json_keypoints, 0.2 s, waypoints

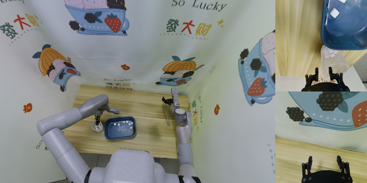R 563 -228 142, 79 14 -60, 17 -99 -1, 70. L 360 326 99, -18 33 -93, -95 -31 7, 30. Camera 74 -11 1181, 46 3 -89, 6 -100 0
{"right": {"points": [468.4, -244.2, 214.0, 555.4, -183.3, 142.2, 570.4, -272.0, 141.4]}, "left": {"points": [381.8, 286.5, 210.3, 336.5, 318.5, 101.0, 384.0, 334.1, 97.4]}}

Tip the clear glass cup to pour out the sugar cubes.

{"left": {"points": [381.3, 291.1, 204.4, 336.9, 324.1, 95.1, 384.1, 339.4, 91.8]}}
